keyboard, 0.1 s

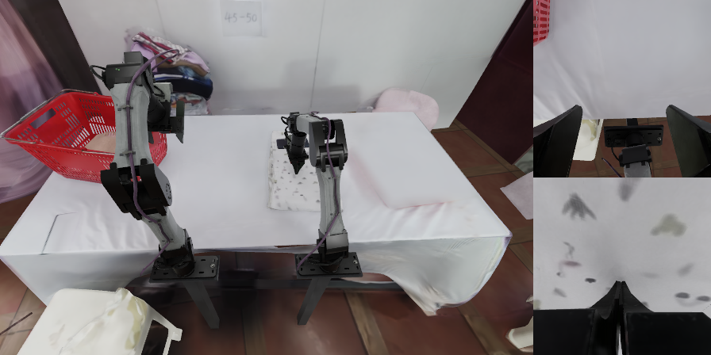R 141 778 758, -2 100 9, 98 0 20, 0. L -296 485 604, 0 87 48, 100 -1 3, 87. Camera 799, 1 74 68, 100 -2 0

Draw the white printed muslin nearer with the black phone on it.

R> r1 s5 i1
